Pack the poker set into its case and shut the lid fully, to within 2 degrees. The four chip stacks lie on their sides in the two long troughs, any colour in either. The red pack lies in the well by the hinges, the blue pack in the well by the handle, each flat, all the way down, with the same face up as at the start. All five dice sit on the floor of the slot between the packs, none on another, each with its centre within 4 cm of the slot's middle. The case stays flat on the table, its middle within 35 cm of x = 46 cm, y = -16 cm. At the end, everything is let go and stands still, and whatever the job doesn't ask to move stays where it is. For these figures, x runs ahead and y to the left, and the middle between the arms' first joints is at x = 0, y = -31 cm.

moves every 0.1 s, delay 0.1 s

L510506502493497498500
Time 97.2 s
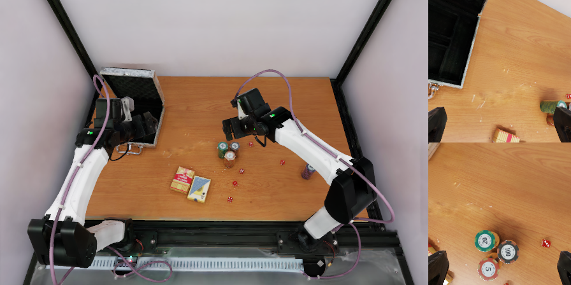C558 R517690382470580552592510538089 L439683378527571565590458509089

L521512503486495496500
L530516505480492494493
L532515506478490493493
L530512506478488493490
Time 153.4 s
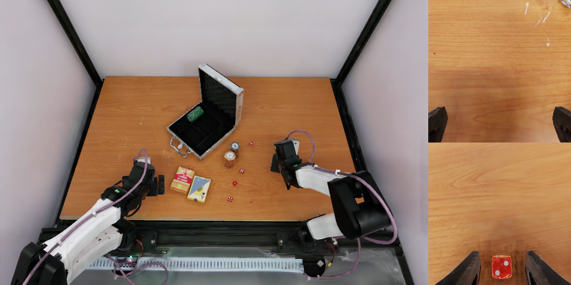C558 R566733371515577562597499477036 L436728349498579561600500503088

L492497507503497499500
L493497507503498499500
L493497506503498499500
L494498506502498499500
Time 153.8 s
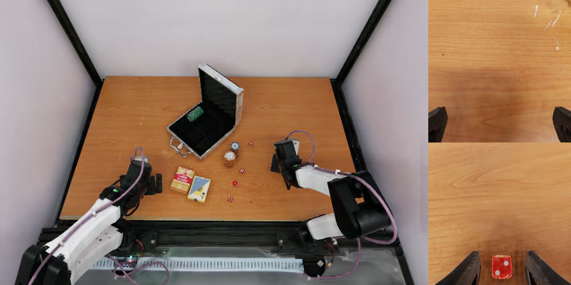C558 R566733371515577562597499477036 L433728349496579561600500506088

L494497506503498499500
L494497506503498499500
L493497507503498500500
L493497507503498500500
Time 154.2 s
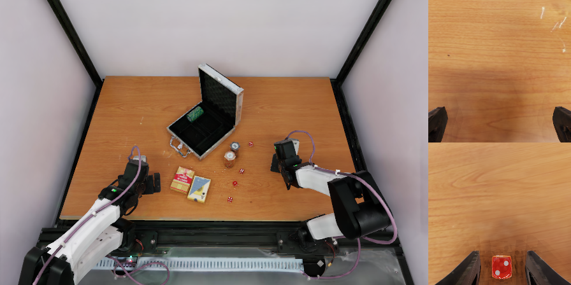C558 R566733371515577562597499477036 L432728350496579561600500507088

L493497507503498500500
L493497507503498499500
L493497506502498499500
L493498506
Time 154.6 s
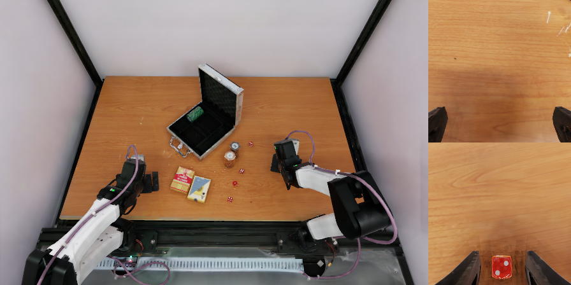C558 R566733371515577562597499477036 L430728351495579561600500508088

L494497506
L494496507503499499500
L494496507503499500500
L494496508503498500500
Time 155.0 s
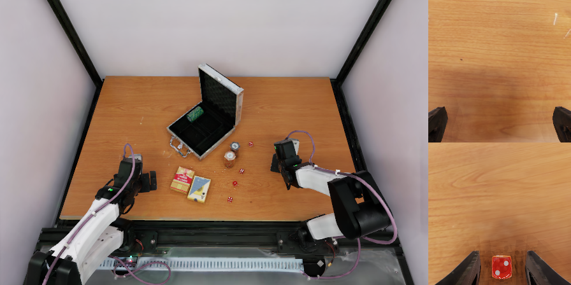C558 R566733371515577562597499477036 L428728351494579561600500509088

L494497508503498500500
L493497508503498499500
L492496508503498499500
L493496507503498499500
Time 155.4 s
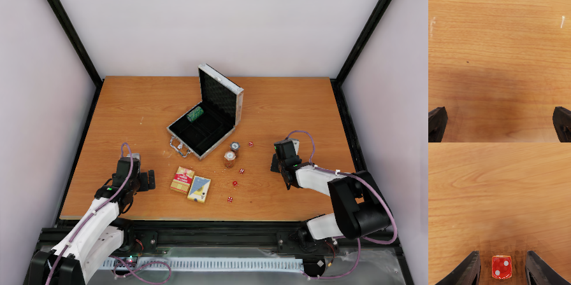C558 R566733371515577562597499477036 L426728352493579561599500511088

L494496507503499500500
L494496507503499500500
L493497508503498500500
L492497508503498500500
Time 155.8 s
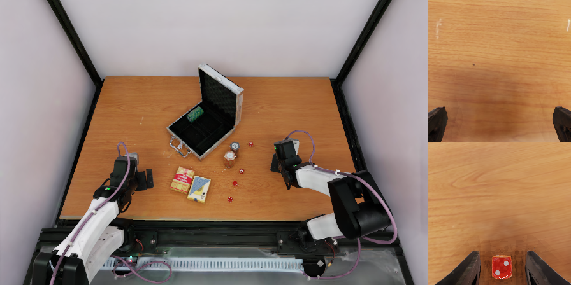C558 R566733371515577562597499477036 L424728353492579561599500512088

L493497508503498500500
L493496508503498499500
L493495508503498499500
L493496508503498499500
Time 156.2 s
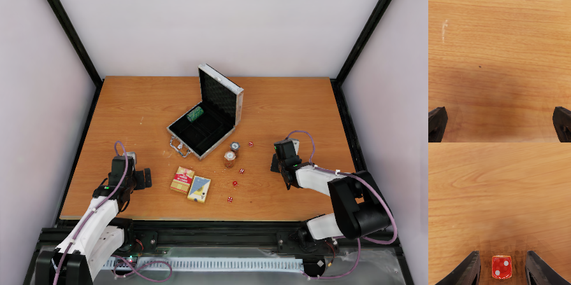C558 R566733371515577562597499477036 L422728354491579561599500514088

L493495508503499500500
L493494509504499500500
L493494509504499500500
L493493509504498500500
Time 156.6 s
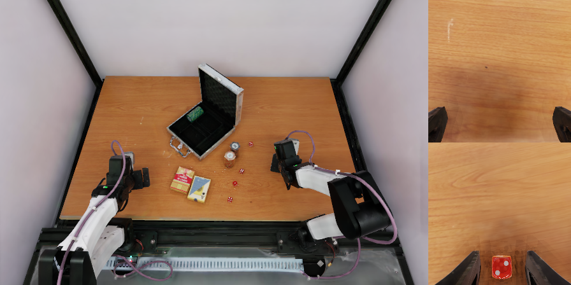C558 R566733371515577562597499477036 L420728354491579560599500515088

L493494509504498500500
L493494509504498500500
L492493510504498500500
L492493510504498499500
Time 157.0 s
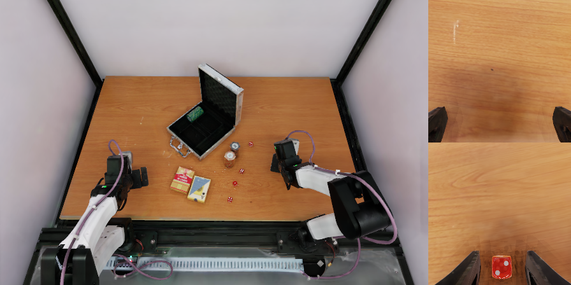C558 R566733371515577562597499477036 L419729354490579560599501516088

L492493510504498499500
L493492511504499500500
L493491511505499500500
L493490512505499500500
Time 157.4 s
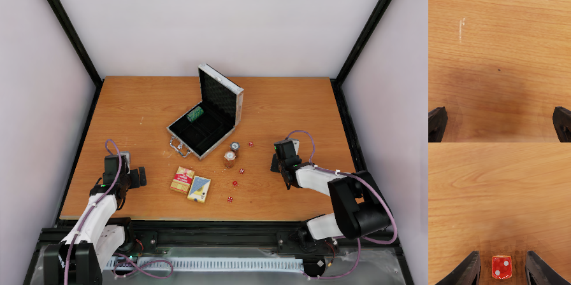C558 R566733371515577562597499477036 L417730355489580559598500517088

L492489512505498500500
L492489512505498500500
L492489513505498500500
L491488514506498500500
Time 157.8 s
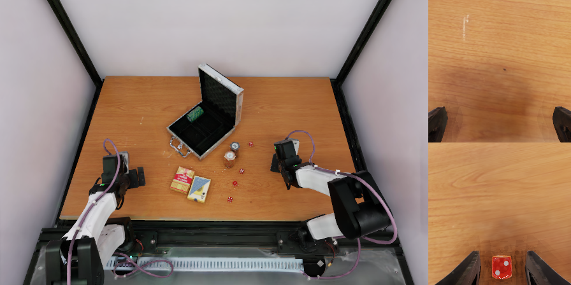C558 R566733371515577562597499477036 L415731355489581557598501519088

L493487514506499500500
L495486513506499500500
L497486513506500500500
L497486512506500500500
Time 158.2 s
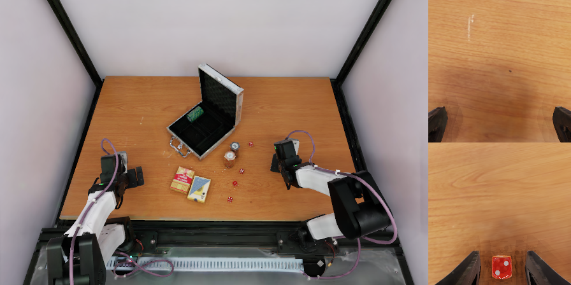C558 R566733371515577562597499477036 L414731355488581557598500519088

L497486512506499500500
L497486512506499500500
L497486512506499500500
L497486512506499500500
L497486512506499500500
L497486512506499501500
L497486512506499501500
